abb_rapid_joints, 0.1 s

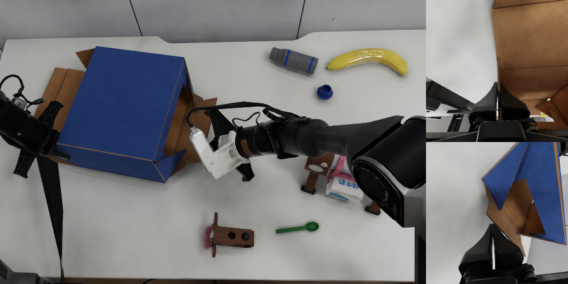R joints 36 120 -60 -80 -21 -10, 317 34 54, 21 64 -74, 68 45 58, 0. L joints 20 112 -65 -21 61 -41, 302 339 68, -12 -37 -92, 96 -28 -2, 3. Camera -11 -21 851, 40 5 -92, 1 -100 -5
T_ROB_R: MoveAbsJ [35.6,120.3,-59.8,-79.9,-21.2,-9.6], vmax, fine, tool0;
T_ROB_R: g_MoveTo 0.0;
T_ROB_L: MoveAbsJ [19.7,112.1,-65.1,-21.5,61.0,-41.3], vmax, fine, tool0;
T_ROB_L: g_MoveTo 2.5;

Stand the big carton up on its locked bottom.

T_ROB_R: MoveAbsJ [34.7,123.7,-66.5,-81.9,-35.6,-14.6], vmax, fine, tool0;
T_ROB_L: MoveAbsJ [18.8,112.4,-64.6,-21.5,59.7,-42.2], vmax, fine, tool0;
T_ROB_L: g_MoveTo 0.0;
